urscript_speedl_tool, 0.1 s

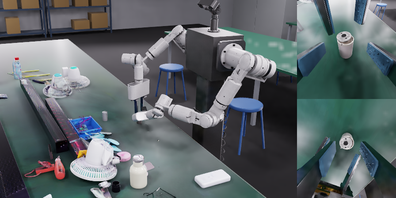R -57 796 1978, 0 100 1, 64 -1 77, 43. L -47 834 1952, -31 45 84, 94 0 34, 75. Camera 880, 0 34 94, 100 0 0

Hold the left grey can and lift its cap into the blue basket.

speedl(in_tool([0.000, 0.000, 0.000, 0.00, 0.00, 0.00]), a=5) # right
rq_move(142) # right
speedl(in_tool([-0.020, 0.018, 0.027, 0.00, 0.00, 0.00]), a=5) # left
rq_move(66) # left
